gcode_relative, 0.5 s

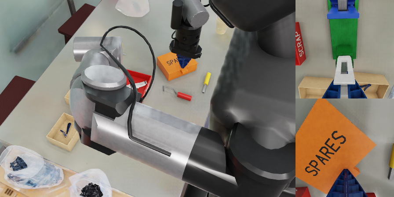R 247 -352 58, 1 0 -100, -100 0 -1, 0. L 408 -22 122, 0 1 -100, -11 99 0, 9. Camera 85 414 937, 22 -53 -82, -92 -38 0

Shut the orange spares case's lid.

T1 G91 G1 X10.9 Y-1.1 Z29.1 A-0.7 B-0.4 C2.2 S28.0
T2 G91 G1 X-0.8 Y0.3 Z12.2 A0.1 B0.1 C-0.5 S24.2
